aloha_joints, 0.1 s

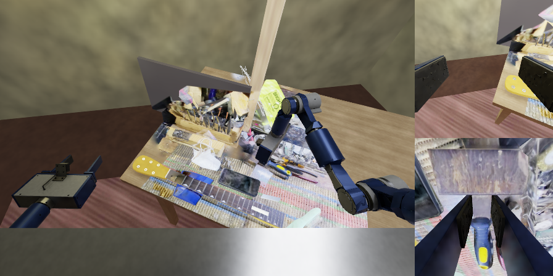R joints -56 87 75 -68 11 99 -39, 542 -241 57, 1 0 -100, 79 -61 1, 21. L joints -43 -88 109 -145 33 34 -20, 444 392 210, 92 -1 -38, -1 -100 -2, 86. Torso joints 692. Base. Camera 116 -1 761, 61 0 -79, 0 -100 0
[-0.759, -1.543, 1.902, -2.522, 0.576, 0.587, -0.356, 1.00, -0.982, 1.517, 1.303, -1.181, 0.189, 1.735, -0.684, 0.25, 0.692, 0.000, 0.000, 0.000]

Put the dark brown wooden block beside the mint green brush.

[-0.759, -1.543, 1.902, -2.522, 0.576, 0.587, -0.356, 1.00, -0.983, 1.507, 1.302, -1.222, 0.198, 1.774, -0.680, 0.00, 0.692, 0.000, 0.000, 0.000]
